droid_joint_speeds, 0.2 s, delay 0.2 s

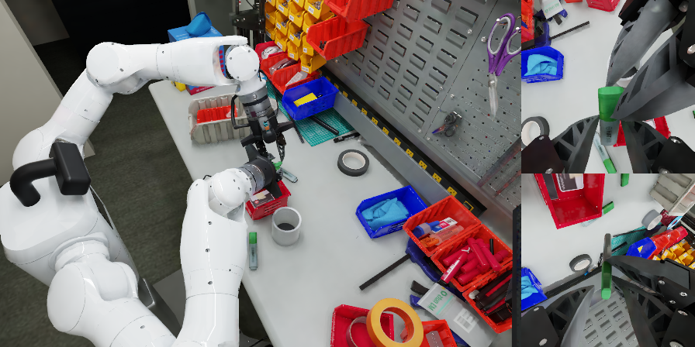R joints 38 -22 -21 -129 -23 -1 47, 499 -94 238, 78 36 -50, -3 83 55, 31. L joints -33 -78 27 -56 -59 14 -73, 518 -69 211, 10 -44 -89, -93 28 -24, 23. Camera 156 -545 902, 34 53 -78, 83 -56 -1

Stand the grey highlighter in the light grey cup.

[0.00, 0.02, 0.00, -0.01, 0.00, -0.01, -0.02, 1.00, 0.00, 0.00, 0.00, 0.00, 0.00, 0.00, 0.00, 1.00]
